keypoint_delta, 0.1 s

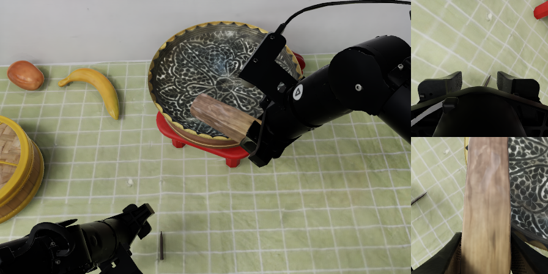R 70 470 289, -38 90 22, 52 1 85, 37. L -135 639 192, 15 91 38, 78 -34 52, 53. Camera 709, -1 86 52, 100 1 0

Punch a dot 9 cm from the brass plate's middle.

R501500501518499533479498469 L546519505484522466467489514
